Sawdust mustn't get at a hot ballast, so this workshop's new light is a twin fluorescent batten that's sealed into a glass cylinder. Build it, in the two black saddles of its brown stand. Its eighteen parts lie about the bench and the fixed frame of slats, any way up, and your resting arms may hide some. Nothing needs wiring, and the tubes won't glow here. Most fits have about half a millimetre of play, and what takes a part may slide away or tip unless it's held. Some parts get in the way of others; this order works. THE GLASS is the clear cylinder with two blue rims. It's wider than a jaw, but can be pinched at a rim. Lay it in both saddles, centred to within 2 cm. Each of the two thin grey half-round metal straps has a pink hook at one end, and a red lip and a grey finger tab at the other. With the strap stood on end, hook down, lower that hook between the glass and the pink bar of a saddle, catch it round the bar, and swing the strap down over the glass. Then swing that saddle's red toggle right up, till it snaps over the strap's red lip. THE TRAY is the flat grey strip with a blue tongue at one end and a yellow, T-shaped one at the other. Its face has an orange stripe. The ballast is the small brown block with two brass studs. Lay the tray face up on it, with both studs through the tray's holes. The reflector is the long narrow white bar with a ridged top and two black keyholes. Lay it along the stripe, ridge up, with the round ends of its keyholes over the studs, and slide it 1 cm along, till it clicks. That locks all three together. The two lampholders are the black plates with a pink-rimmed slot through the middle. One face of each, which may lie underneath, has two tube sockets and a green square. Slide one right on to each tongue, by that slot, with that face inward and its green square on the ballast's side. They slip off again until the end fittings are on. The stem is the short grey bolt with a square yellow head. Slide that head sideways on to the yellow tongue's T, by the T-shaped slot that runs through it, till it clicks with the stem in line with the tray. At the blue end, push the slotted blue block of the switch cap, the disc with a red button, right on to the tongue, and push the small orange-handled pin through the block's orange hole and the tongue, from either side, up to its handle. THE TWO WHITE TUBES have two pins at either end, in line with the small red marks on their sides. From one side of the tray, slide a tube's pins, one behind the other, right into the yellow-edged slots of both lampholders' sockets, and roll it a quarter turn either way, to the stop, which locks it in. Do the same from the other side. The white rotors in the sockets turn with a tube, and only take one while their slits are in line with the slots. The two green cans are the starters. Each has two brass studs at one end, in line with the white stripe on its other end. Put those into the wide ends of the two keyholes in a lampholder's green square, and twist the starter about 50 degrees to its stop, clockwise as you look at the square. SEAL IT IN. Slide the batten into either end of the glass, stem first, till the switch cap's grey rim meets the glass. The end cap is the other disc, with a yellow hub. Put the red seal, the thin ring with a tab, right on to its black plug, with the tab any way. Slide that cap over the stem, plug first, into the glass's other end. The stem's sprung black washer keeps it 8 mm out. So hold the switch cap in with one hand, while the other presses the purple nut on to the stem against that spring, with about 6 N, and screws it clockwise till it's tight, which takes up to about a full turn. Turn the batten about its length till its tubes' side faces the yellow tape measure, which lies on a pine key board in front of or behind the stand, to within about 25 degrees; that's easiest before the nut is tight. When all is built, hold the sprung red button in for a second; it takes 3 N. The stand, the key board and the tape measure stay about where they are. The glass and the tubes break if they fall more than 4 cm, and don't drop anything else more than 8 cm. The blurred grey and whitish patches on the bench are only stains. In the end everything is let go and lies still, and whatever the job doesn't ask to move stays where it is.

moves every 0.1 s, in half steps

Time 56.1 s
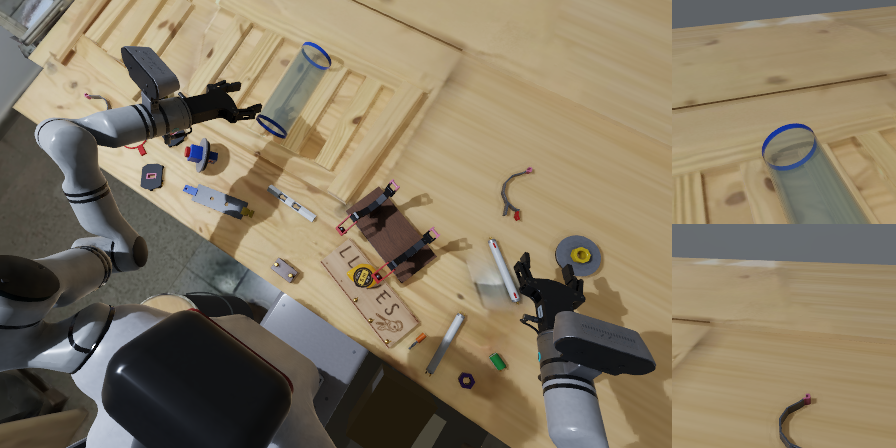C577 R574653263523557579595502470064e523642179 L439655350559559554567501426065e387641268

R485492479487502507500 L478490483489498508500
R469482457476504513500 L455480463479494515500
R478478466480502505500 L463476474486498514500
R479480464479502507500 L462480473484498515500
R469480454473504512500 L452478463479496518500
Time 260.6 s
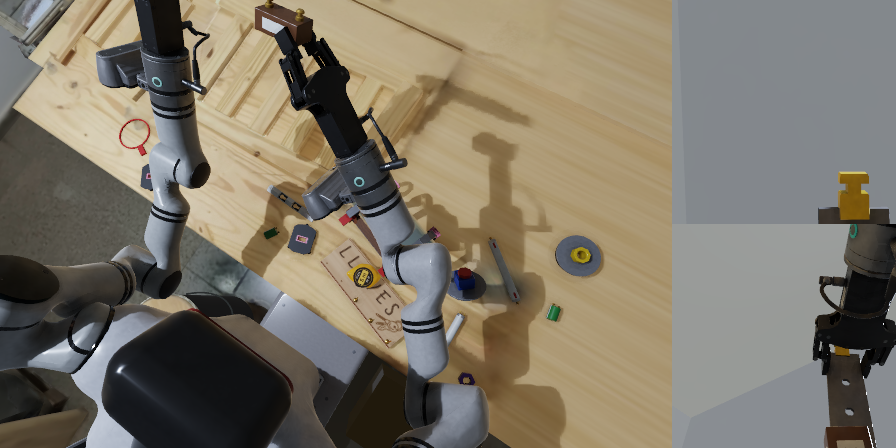C577 R480577319458444571454446430030e523636210 L446559345527420553462441429043e402646258

Re516492502 L535508493506510489490
L528518492503504494490
L523520492
L518516493
L514512494501502496490
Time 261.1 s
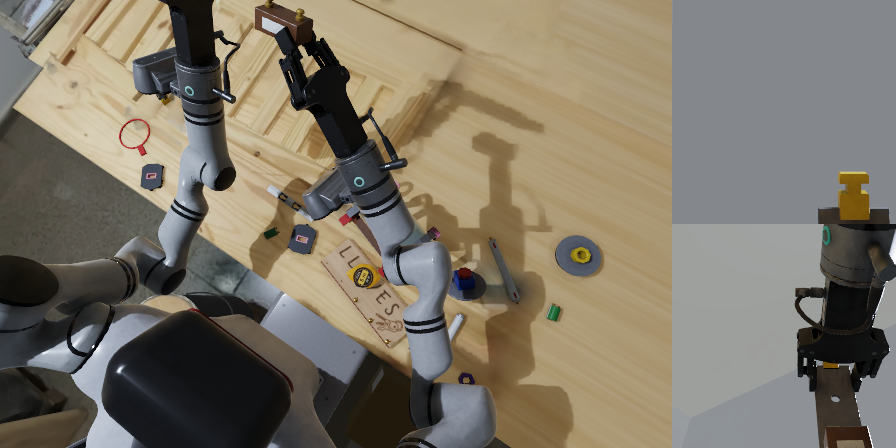C577 R480577319458444571454446430030e525635210 L454563344525417550456444429043e405646260

L510510496
L509508497e487496515
L509506497e483496517
Re513492502 L507508499
Re513492502 L507508496501502499490
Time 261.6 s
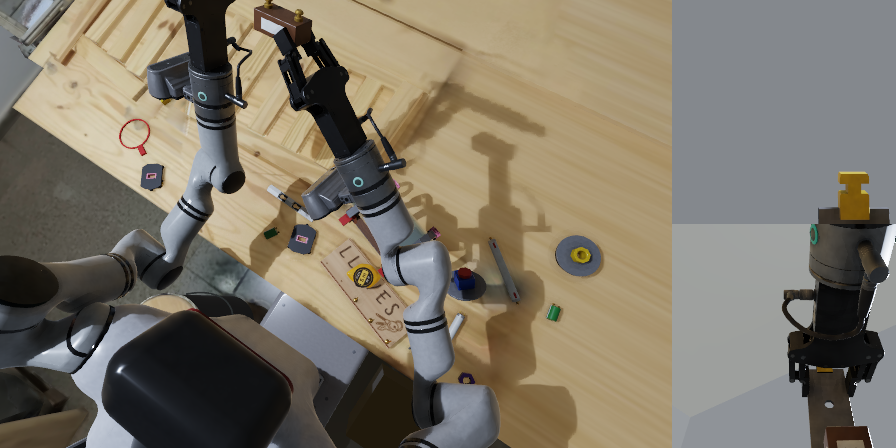C577 R480577319458444571453446430030e526635210 L457566343524416549455445430043e403645263

L506504497
Le490496513
Le489496511
hold
hold
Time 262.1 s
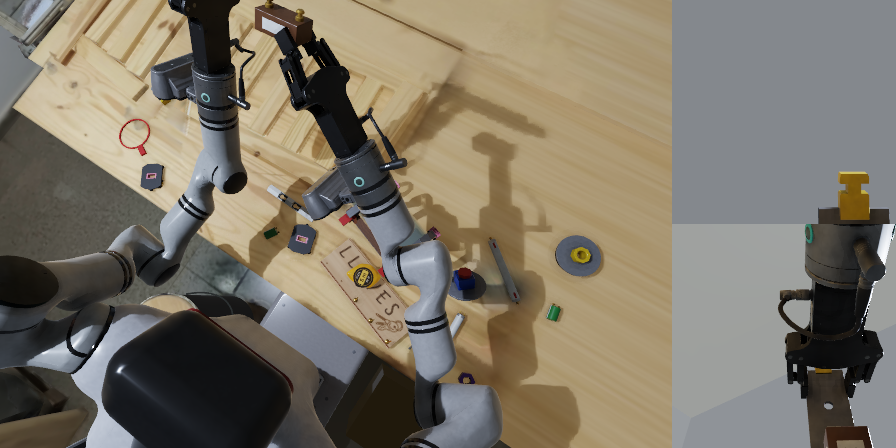C577 R480577319458444571454446430030e527634210 L458567343525416549454446430043e402645264

hold
L513504487
L529510475501502501490
L536512471
L531510472501502501490e500500503
L531508472e494498508
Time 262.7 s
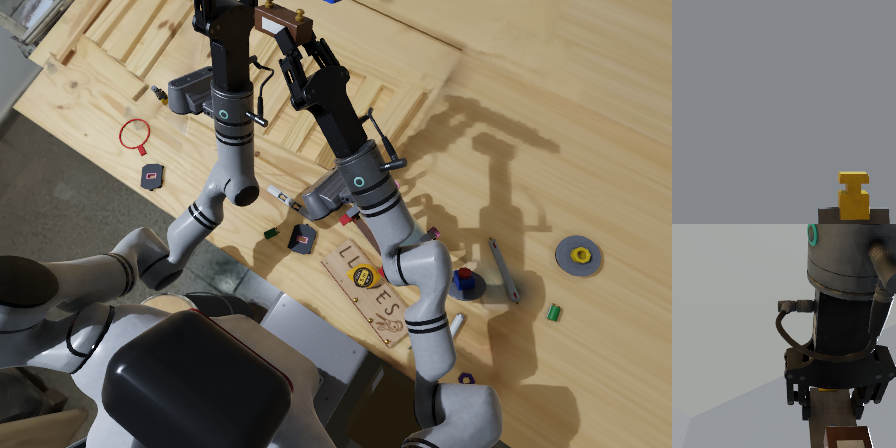C577 R480577319458444571454446430030e527634210 L465569336526416547454446430043e404645263

L523506480
L519504485500502500490
L511502489
L510502490e489496517
L510502490e486494523
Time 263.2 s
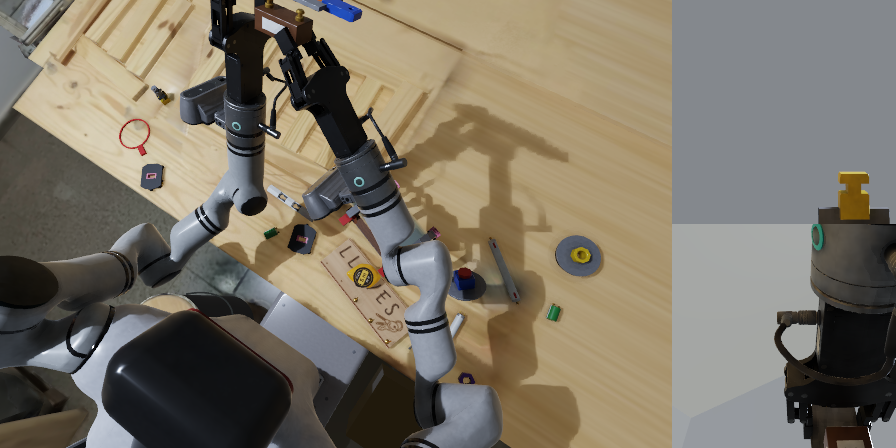C577 R480577319458444571454446430030e527634210 L469570333527416547454446430043e403645264

L509500492501504501490
L509500492
L509502492
L510502490
L509502492e491492523
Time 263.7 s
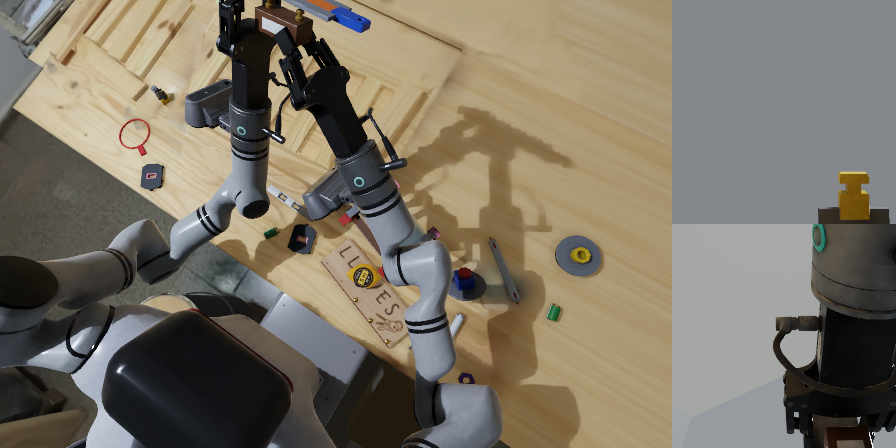C577 R480577319458444571454446430030e527634210 L471571331528416547453446430043e403644266

L504500496e490492524
hold
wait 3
L500500497
L499502496
L499502496
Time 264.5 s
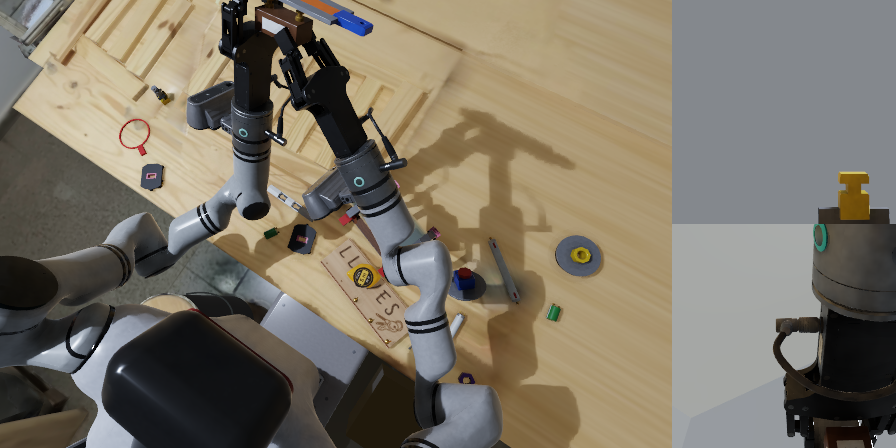C577 R480577319458444571454446430030e527634210 L471571330528416546453446430043e401643268

Le496496510
Le496496510
hold
hold
hold
L499500496
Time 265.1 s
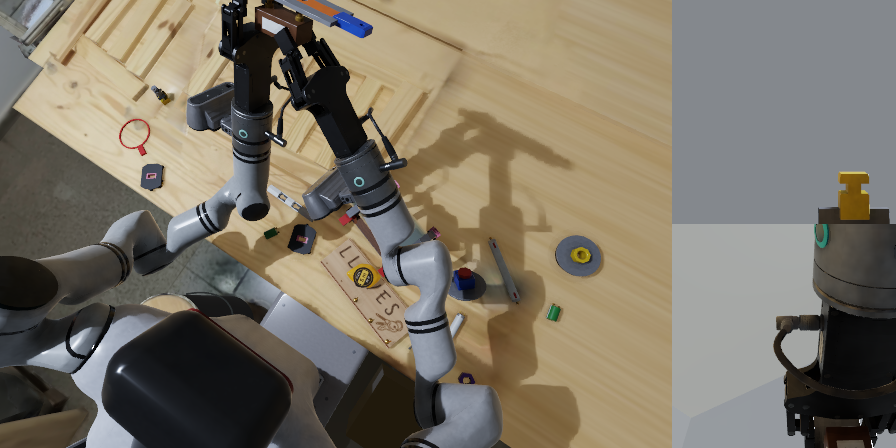C577 R480577319458444571454446430030e527634210 L471571330528416547453446430043e401643269

L499504496
L499506496
L499508496e491492517
L500508497e488490523
L497504500
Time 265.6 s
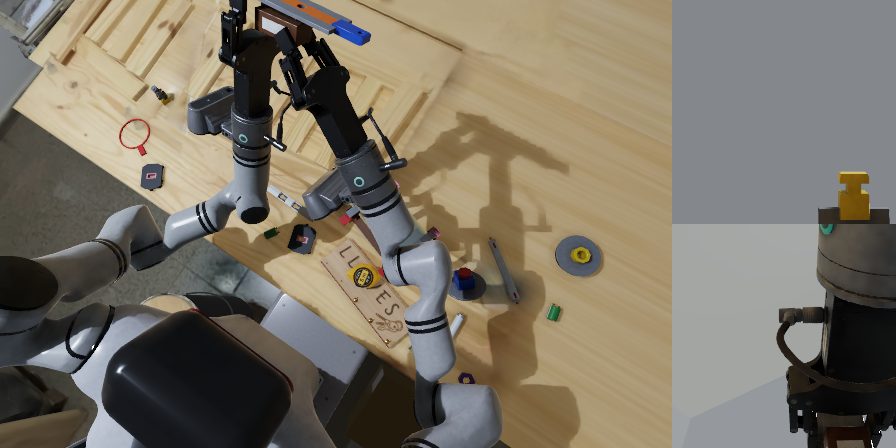C577 R480577319458444571454446430030e527634210 L471572329528416546453446430043e399642272

L499506499
L499508499
L500500500
L500500500
hold
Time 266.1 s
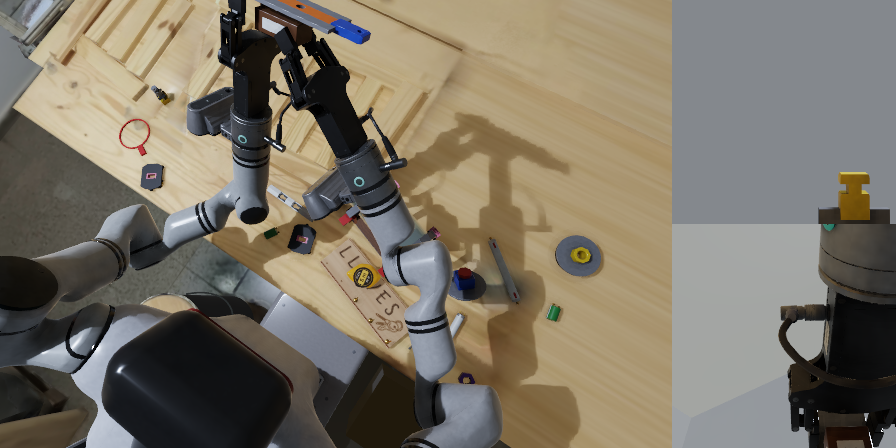C577 R480577319458444571454446430030e527634210 L471572329528416546453446430044e399642272

hold
hold
L499504499
L497508497
L499508496
L499508496e494494514
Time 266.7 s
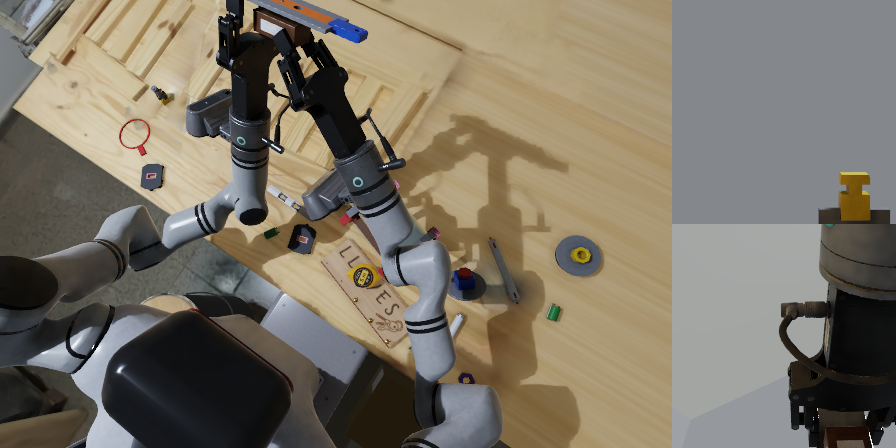C577 R479578319457444571453446430030e527634210 L470573329527416547453446430044e398642271

L500500500
R506496500 L500500500500500500490
R503498500
L500500500
L501500501
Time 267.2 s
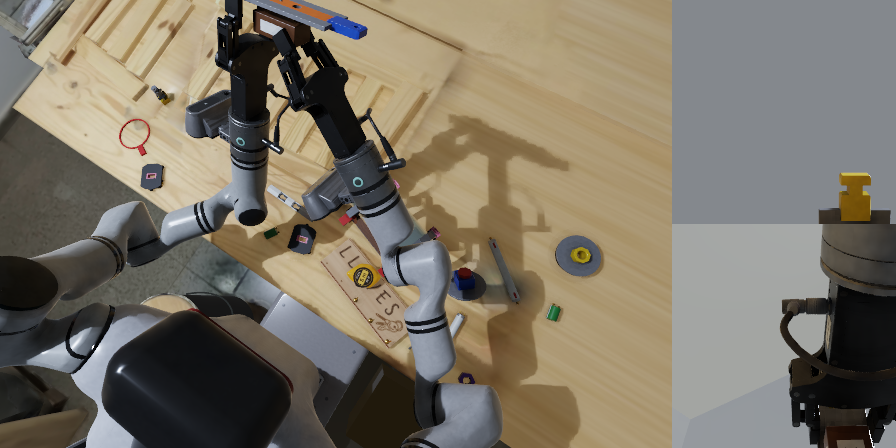C577 R479578319458444571453446430030e527634210 L469573328527416546453446430043e397641273

hold
L506496506
L510492507
L511492506
R497502500 L511492506
L507496504e501490518
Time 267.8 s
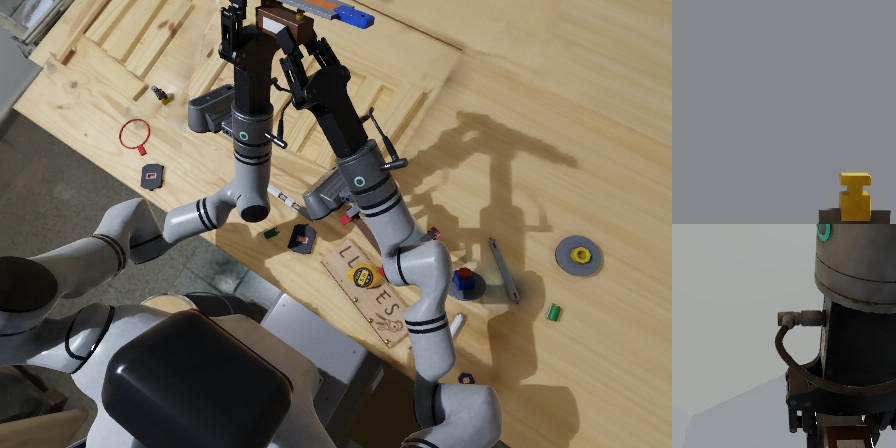C577 R480577319458443571454446430030e526634210 L471572330527416547453446430043e399640274

L504498501e497492514
hold
hold
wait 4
L500504500
L499506499499502499490
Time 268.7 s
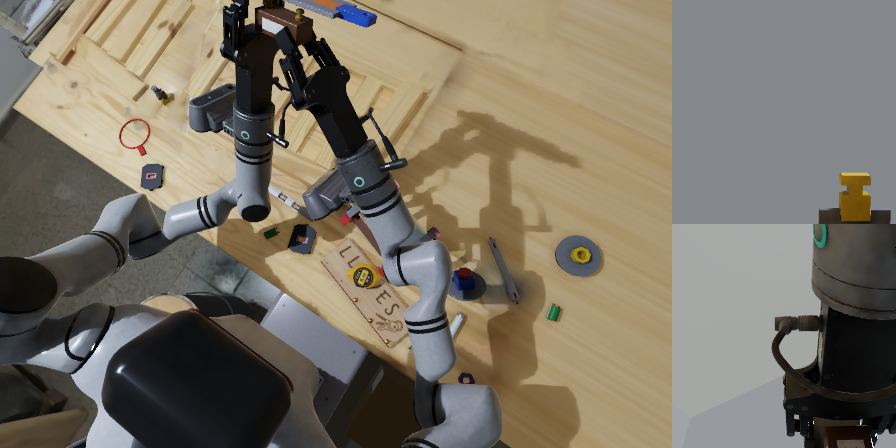C577 R480577319458444571454446430030e526634210 L472572330527416547453446430043e399639276

L497506497
L499506496
L499506496e491494511
L499506496e491492514
L496504499
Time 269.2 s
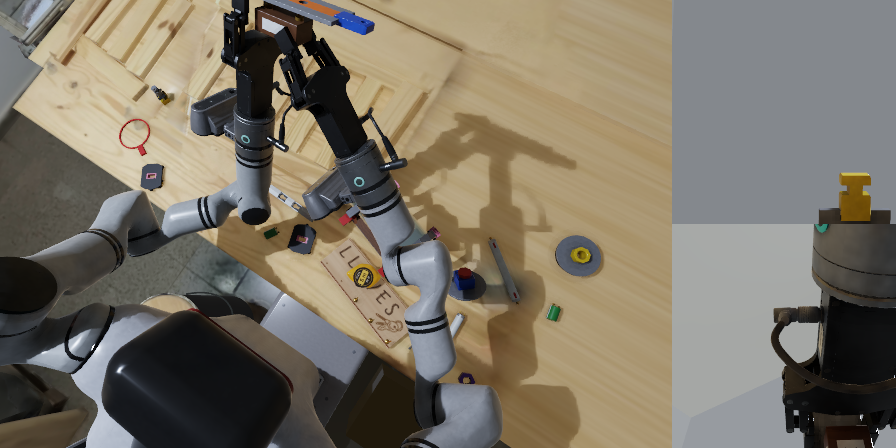C577 R480577319458444571454446430030e527634210 L471573329527416547452446431043e398639277

L497504497
L497506497
L497506497
L499506496
L499506496e491494511
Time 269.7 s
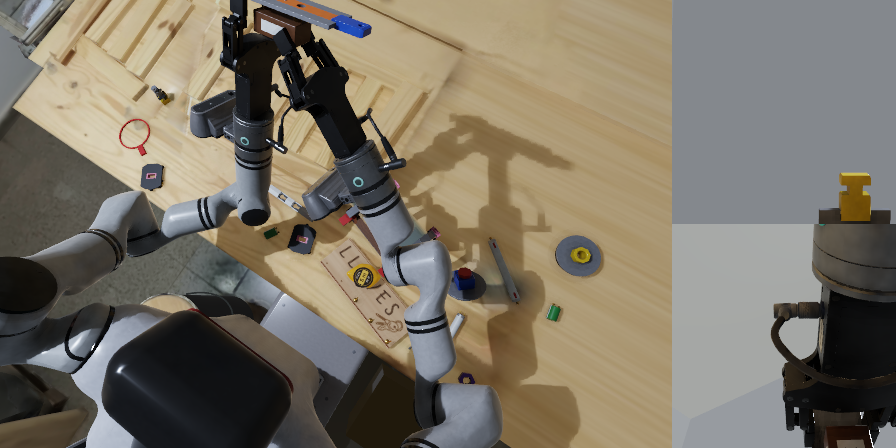C577 R479578319458444571453446430030e527634210 L470574329526416547452446431043e398639277

L500500500
R506496500 L500500500
R503498500
hold
hold
L500498500499498499490
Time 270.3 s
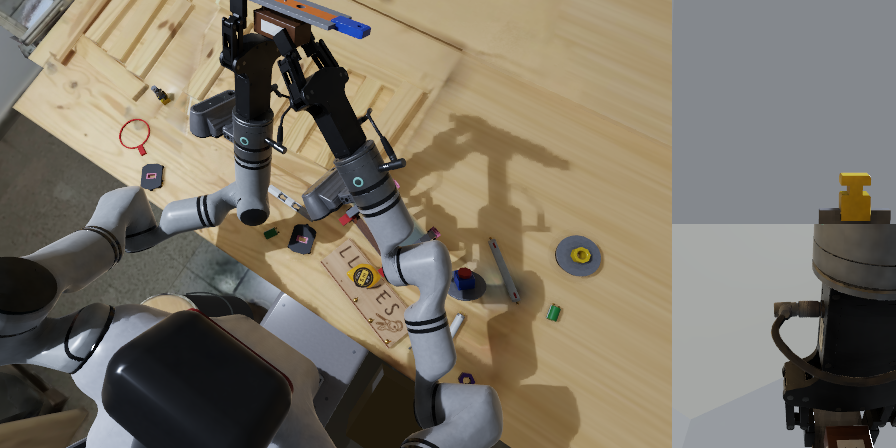C577 R479578319458444571453446430030e527634210 L470574329527416547452446431043e397638279

L503492503
L504490504
L504488501
R497502500 L503492500
L500496500e500494508
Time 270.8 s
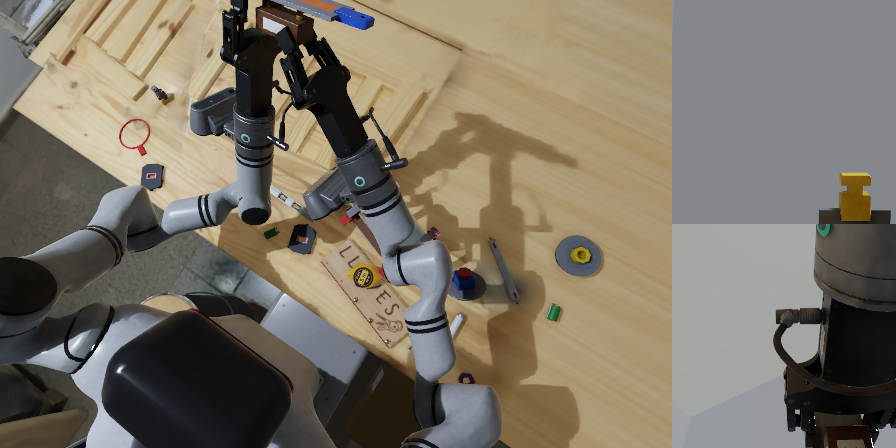C577 R480577319458443571454446430030e526634210 L471573330526416548453446431044e398638279

hold
hold
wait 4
L500500497
L501502496500502500490
L501504496
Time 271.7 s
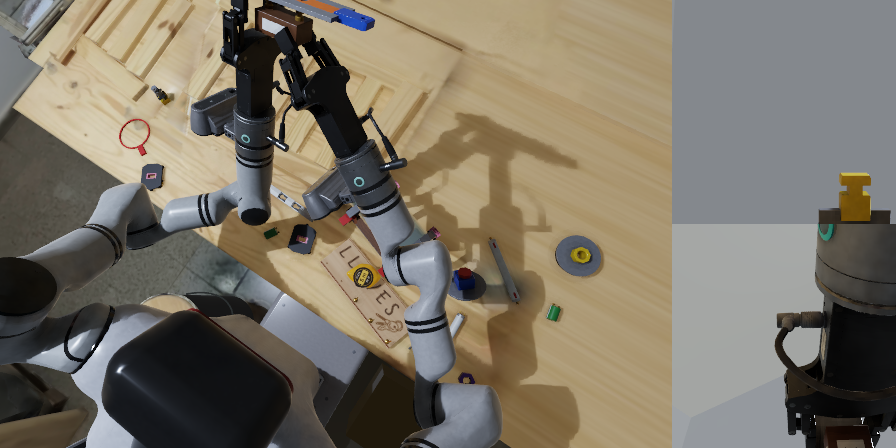C577 R480577319458444571454446430030e526634210 L471572329526416548452446431044e398637280

L500506497
L499506496
L500506497
L499506499e497494508
L499508499e496494510
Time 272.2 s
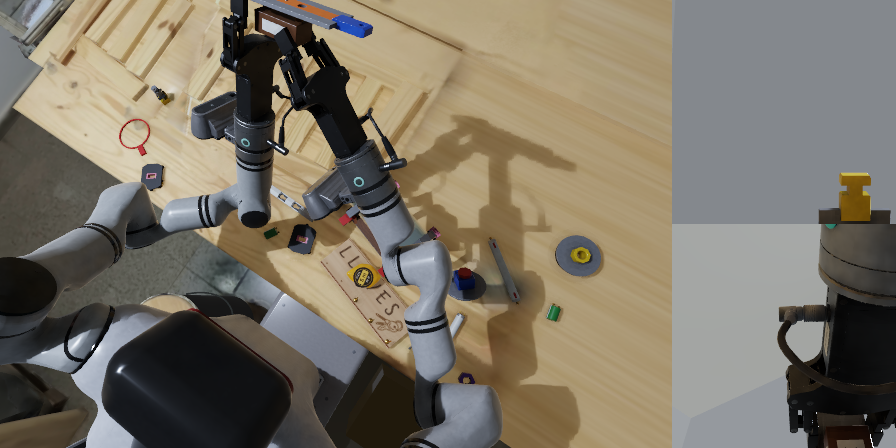C577 R480578319458444571454446430030e526634210 L471574328526416548451446431044e398637281

L499506499
L500506497
L500500500
hold
hold
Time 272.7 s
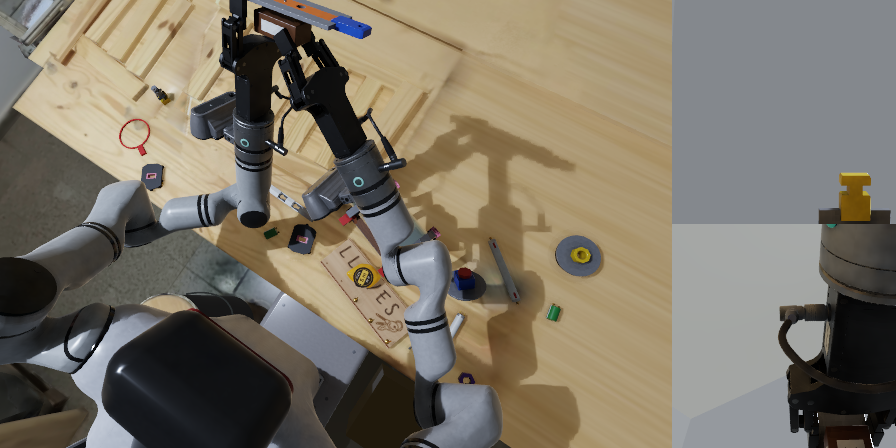C577 R479578319458444571454446430030e526634210 L471574328526416547451446431044e397636281

hold
hold
L500498503
L500492506
L501488507
R496502499 L501486507501502499490
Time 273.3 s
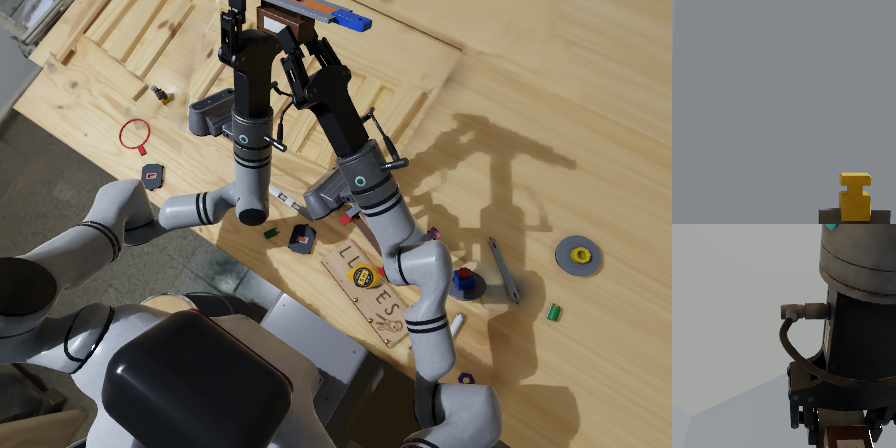C577 R480577319459443571454446430030e526634210 L471572329527416547452446431044e397636282

R494502500 L501492504
R494502500 L501498501
R497504500
R497504500
R497504500
R497504500
R497504500
R497502500
R497502500
hold
R497504500
R497504500
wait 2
L500502500
L500504497501498501490
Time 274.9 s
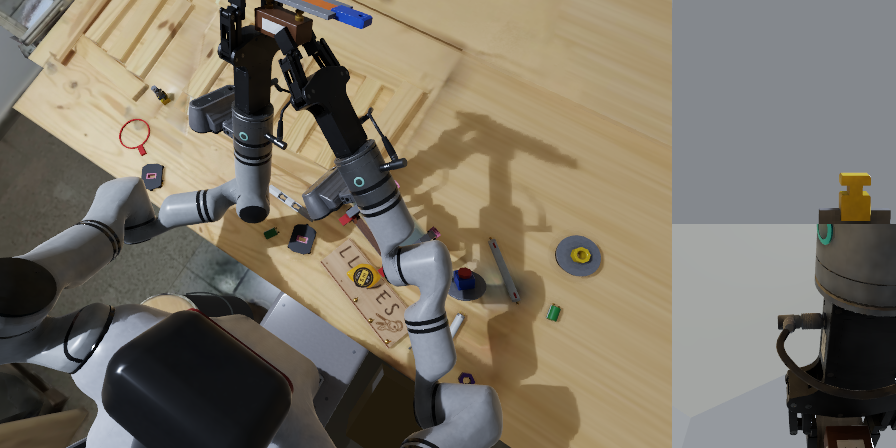C577 R480577319458444571454446430030e526634210 L471572330526416547451446431044e398635283

L499504496
L500506494
L499506496
L499506496
L499506496
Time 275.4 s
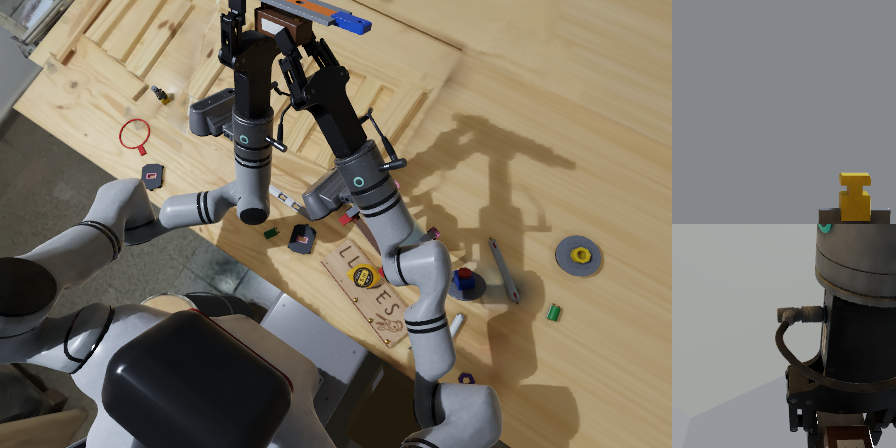C577 R480577319458444571454446430030e526634210 L471573329526416547452447431044e397636282

L499506496
L499506496
L499506496
L500506494
L500506494
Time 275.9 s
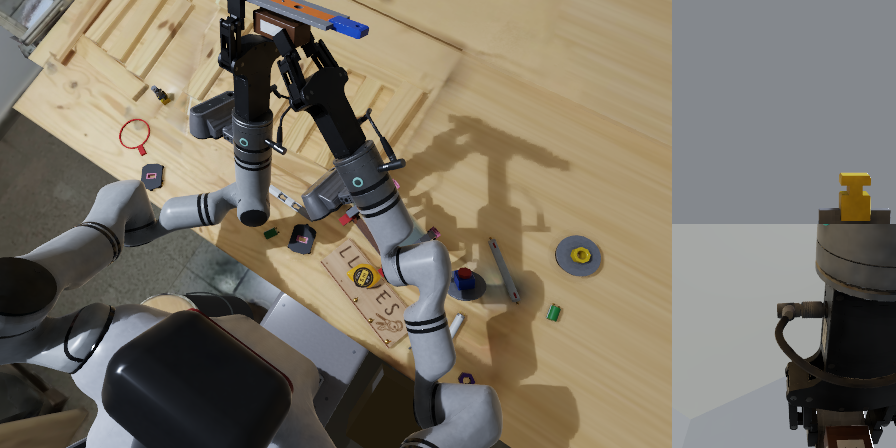C577 R479578319458444571453446430030e526634210 L470574329526416547452447430044e397636281

R503496500 L500500500
R504496501 L500500500
R503496500
R503496500
R503496500
R503496500 L503496503
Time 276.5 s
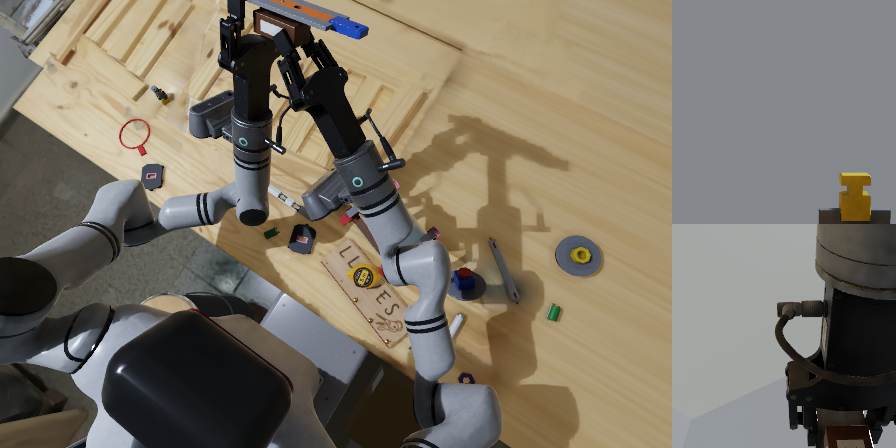C577 R479578319458444571453446430030e526634210 L470574329526416547452447431044e397636282

R503496500 L507492504
L508490506
L508492509
L506496506
L503498503
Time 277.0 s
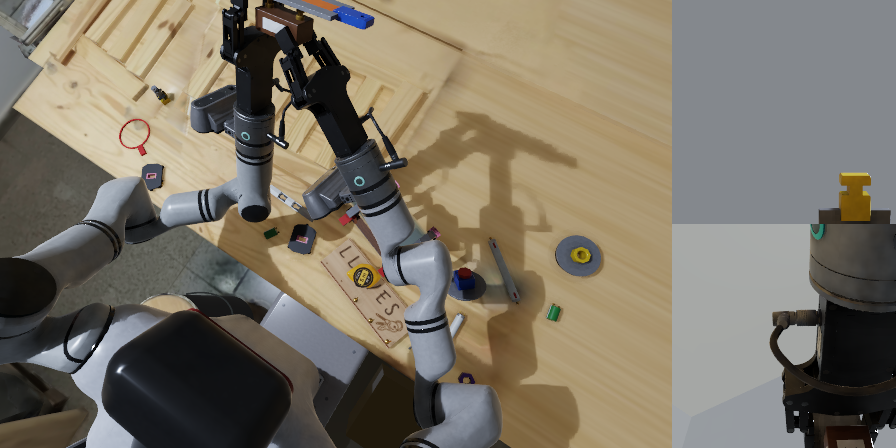C577 R480577319458444571454446430030e526634210 L471572330526416546452447431044e398635283

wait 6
L501502499
L500504497499500501490
L500506494
L500506494
L499506496
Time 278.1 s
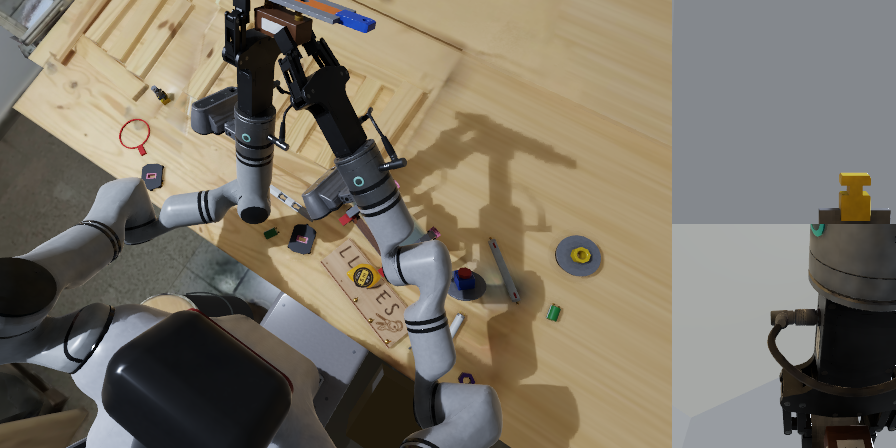C577 R480577319458444571454446430030e526634210 L472573330527416547452446431044e398636282

L497506494
L499506496
L499506496
L497506494
L497506494
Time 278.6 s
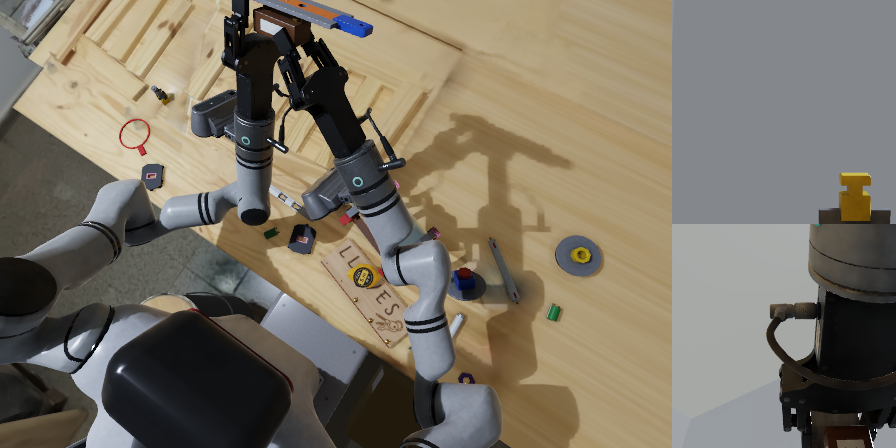C577 R479578319458444571453446430030e526634210 L471574329527416547452446431044e397636282

L500506494e494496506
R504498499 L500500500
R506496500 L500500500
R506498500
R506498500
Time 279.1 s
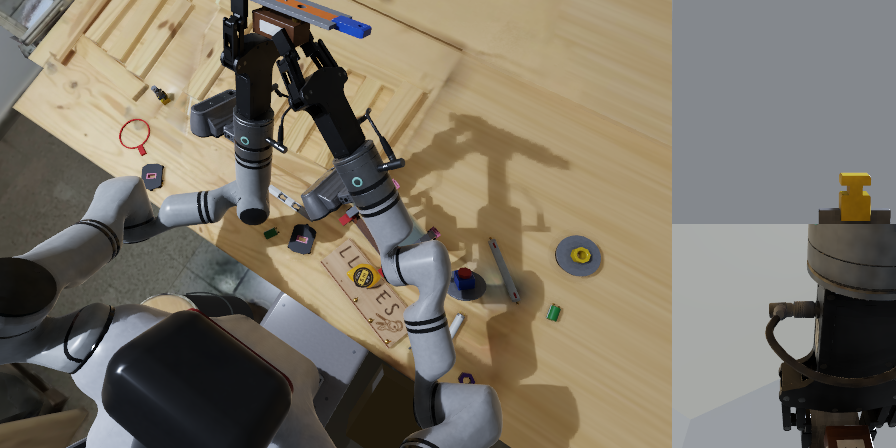C577 R479578319458444571454446430030e526634210 L471574329527416547452446431044e397635283

R506498500
R504498501 L501496499
R504498501 L503490500
R503498500 L504486499
L504484499
L501488499
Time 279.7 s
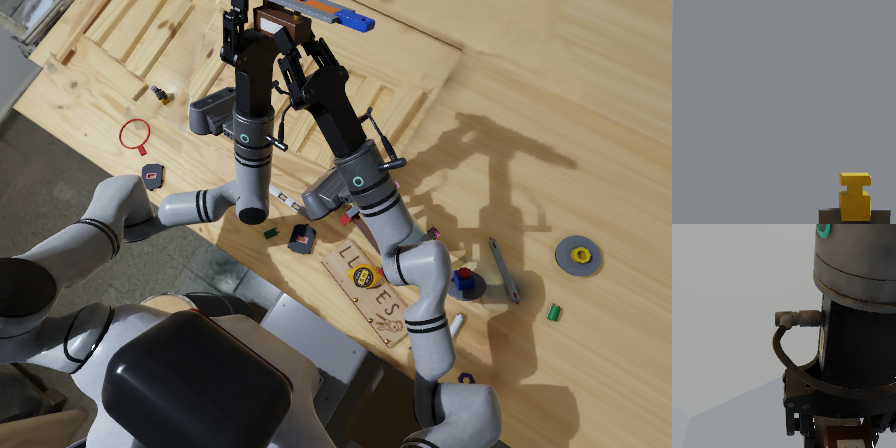C577 R480577319458444571454446430030e526634210 L471572329527416547452446431044e397635283

L500494500
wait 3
L500500497
L500502494500502500490
L499504493
L499504493
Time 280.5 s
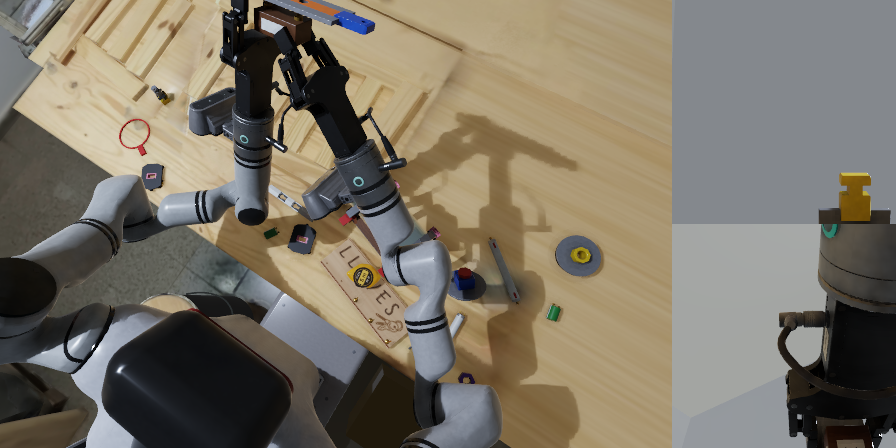C577 R480577319458444571454446430030e526634210 L471572329528416547452446431044e397635283

L497504494
L497504494
L497506494
L499506496
L497506497
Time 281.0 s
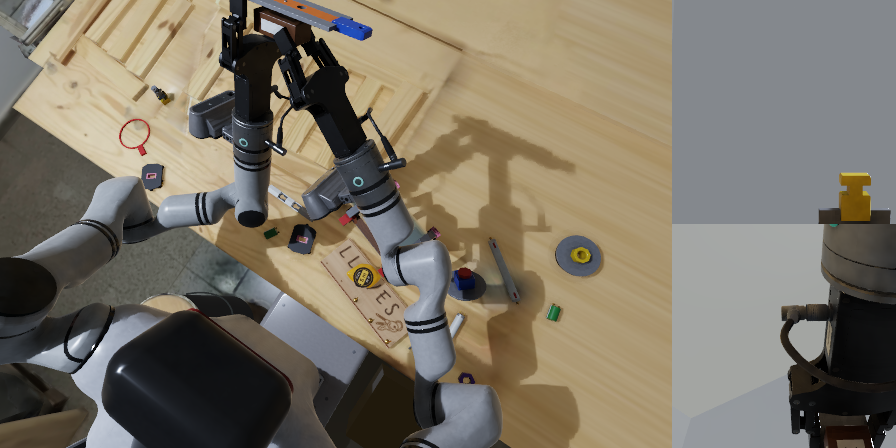C577 R479577319458444571454446430030e526634210 L471573328527416547452446431044e397635283

L499506496
L500506494
R503498500 L500500500
R506498500
R503498500
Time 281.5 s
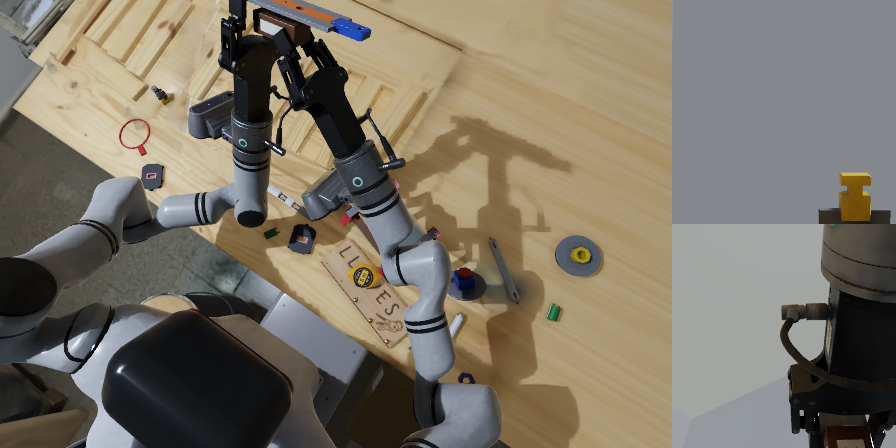C577 R479578319458444571453446430030e526634210 L471574328528416547452446431044e396635283

R503498500
hold
L499496501
L500490506
L498488510
L500488508501502499490
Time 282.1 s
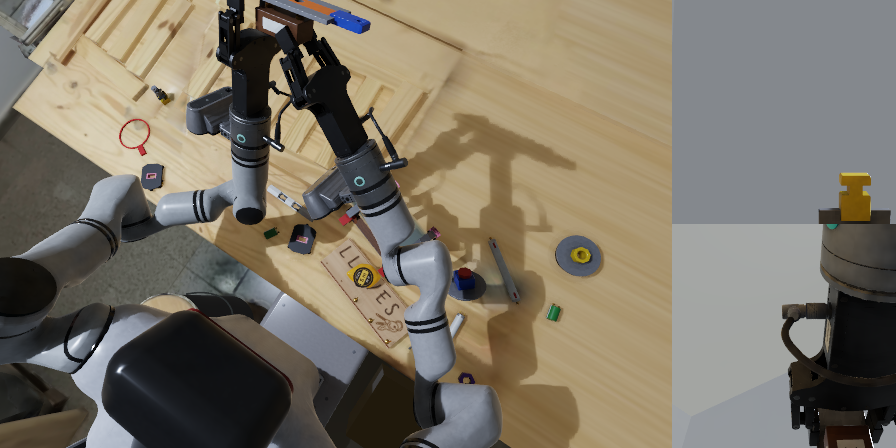C577 R480577319458443571454446430030e526634210 L470572329528416547452446431044e396635283

R497502500 L500492506
L500498503
hold
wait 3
L500502500
L499504499499498501490
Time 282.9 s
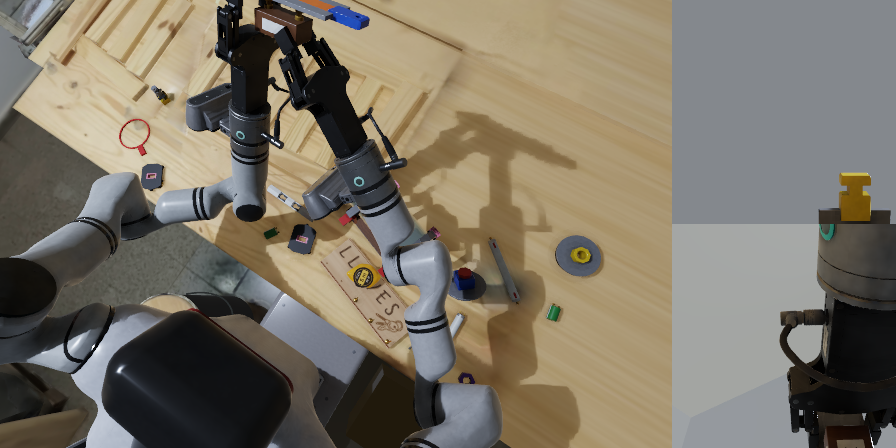C577 R480577319458444571454446430030e526634210 L470571330528416546451446431044e396634284

L500506497
L501508496
L500506497
L499506496501498501490
L499506496
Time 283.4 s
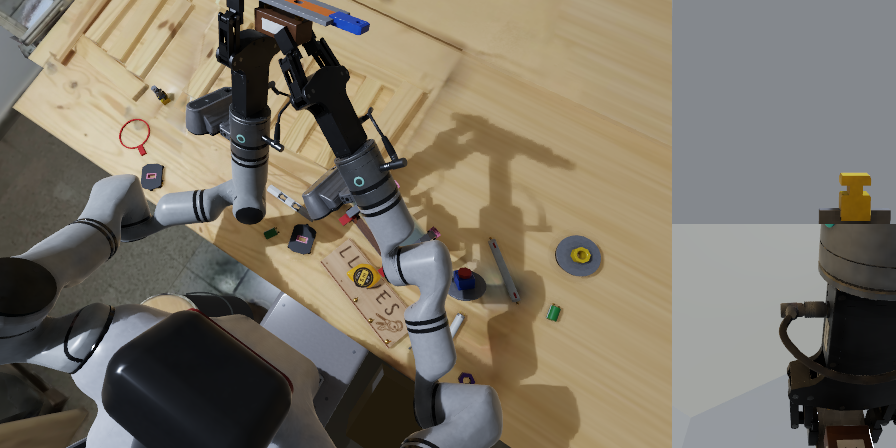C577 R480577319458444571454446430030e526634210 L470573329528416547452446431044e396635283

L499506496
L499506496
L499506496
L499506496
L500506494
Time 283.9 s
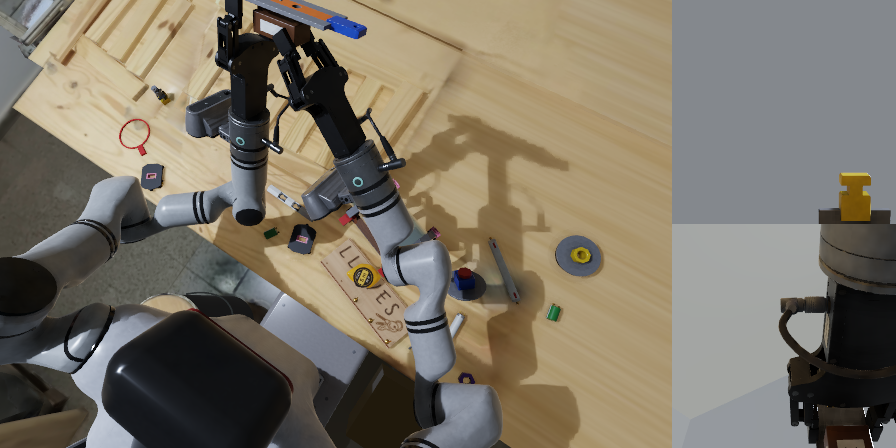C577 R479578319458444571453446430030e526634210 L469574329527416547452446431044e395635283

L500500500
R503498500 L500500500
R503498500
hold
hold
L503496503
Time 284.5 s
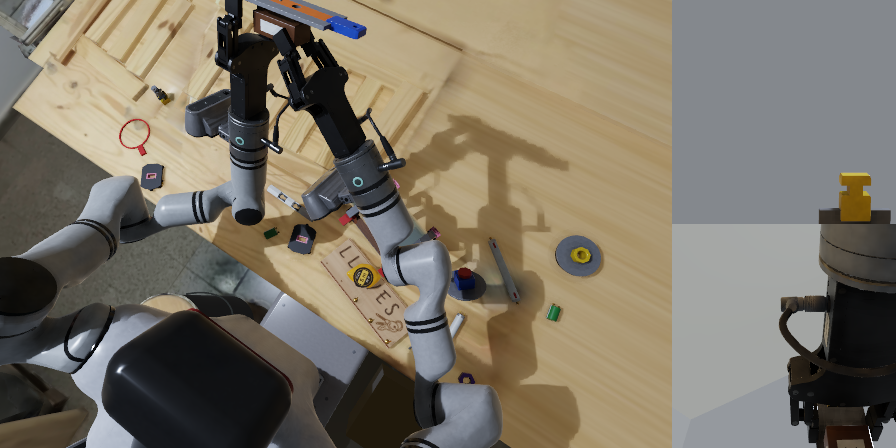C577 R479578319458444571453446430030e526634210 L469574329528416547453446431044e395635283

L506494506
L507492507
R496502499 L508492509
R496502499 L506494506
R497502500 L501498501
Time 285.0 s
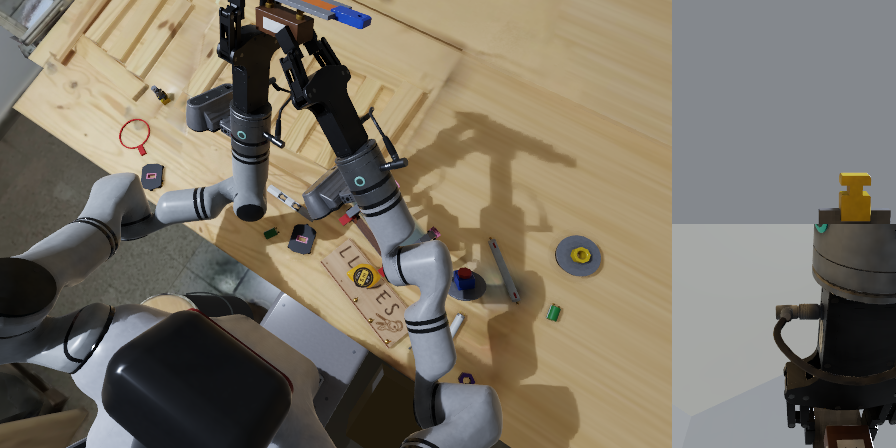C577 R480577319458443571454446430030e526634210 L471572330528416546452446431044e396634284

R497502500
R497502500
R497502500
R497504500
R497502500
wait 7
L491500506
L483498511501502501490
L479500513503502503490
L483500511504500504490
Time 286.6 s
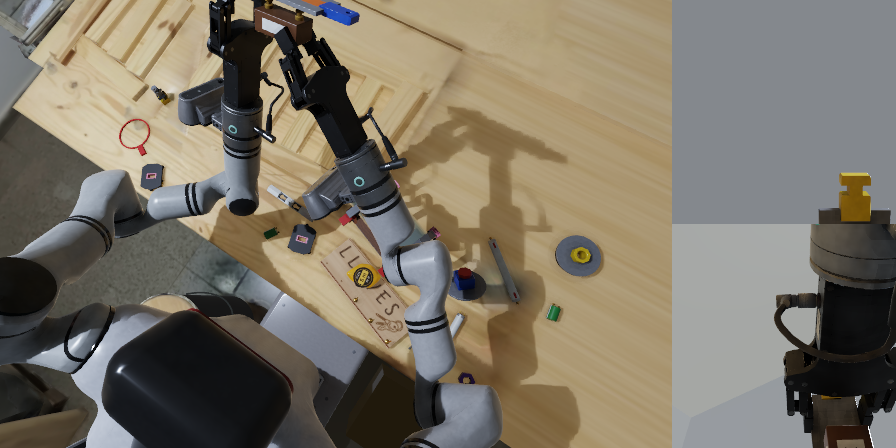C577 R480577319458444571454446430030e526634210 L467572332529416545452446431044e392633285

L486500508
L491500503
L491498503501500501490
L490498504
L489500506503502503490
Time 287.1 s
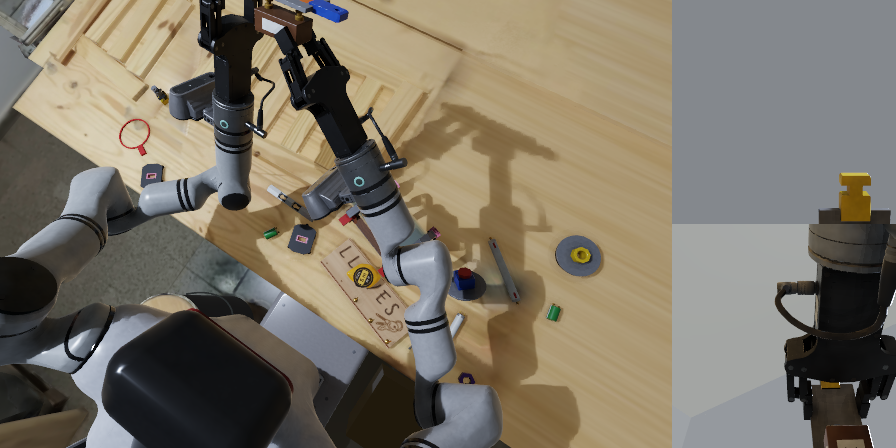C577 R480577319458444571454446430030e526634210 L465572334531416544453446430044e389632286

L489500506
L494500503
hold
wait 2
L511500492
L520500486
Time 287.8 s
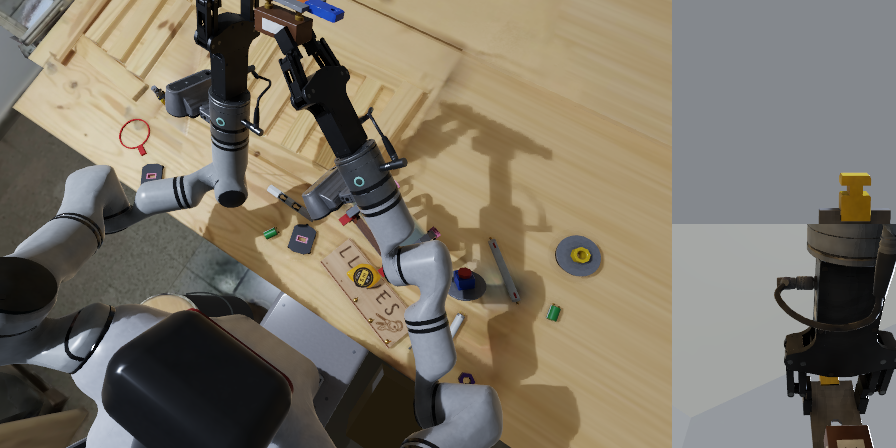C577 R480577319458444571454446430030e526634210 L465572334532416543453446430044e388631286

L526500483
L523500486499500499490
L517502489
L516502490
L514502492
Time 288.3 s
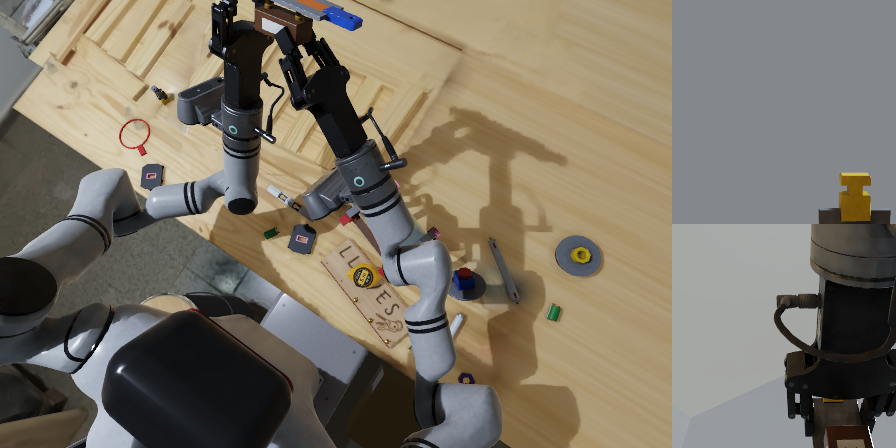C577 R480577319458444571454446430030e526634210 L469572331531416544453446430044e392633285

L516500490
L514500492
L509504492
L504508493
L501506496
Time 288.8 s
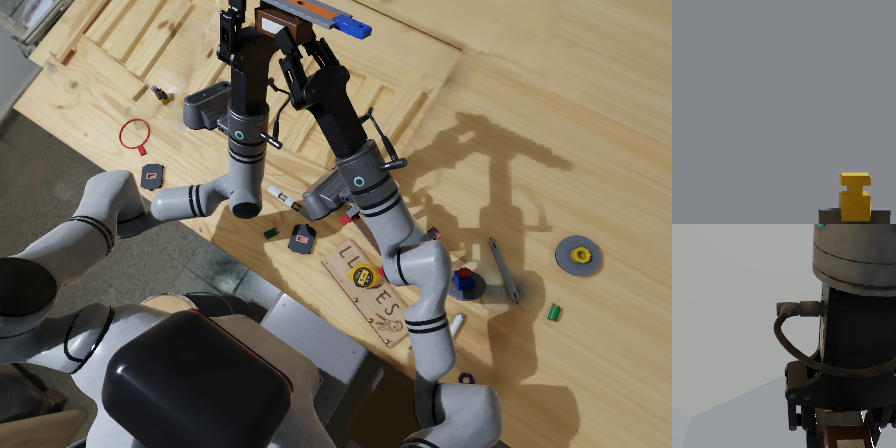C577 R480577319458444571454446430030e526634210 L471572329531416544453446430044e394633285

hold
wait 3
L500502500497500500490
L499504499
hold
hold
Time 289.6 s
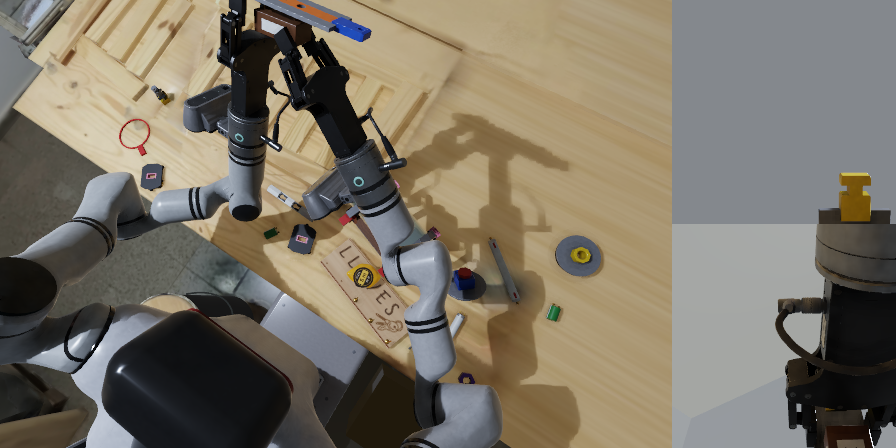C577 R480577319458444571454446430030e526634210 L471573329531416545453446430044e394634284

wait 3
L501502499
L500504497
L500504497
L499504499
L500506497
L500500500
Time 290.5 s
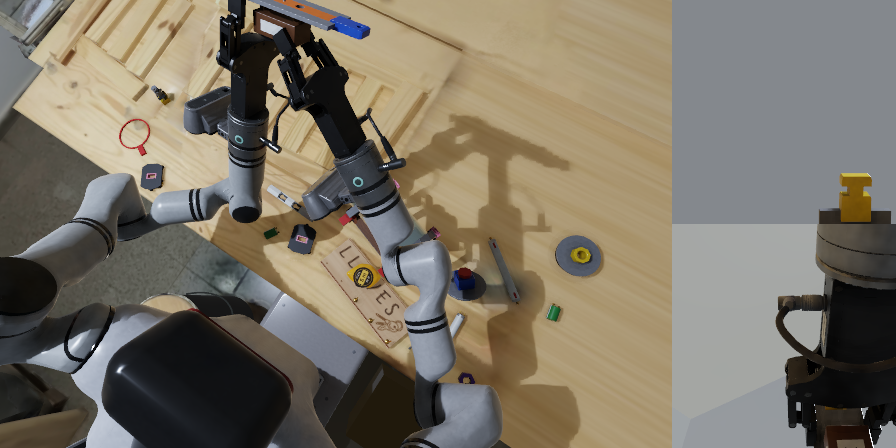C577 R479578319458444571453446430030e526634210 L470574329531416545453446431044e394634284

L500500500
L501500501
L501498501
L503496503
L501496504
L500496503
hold
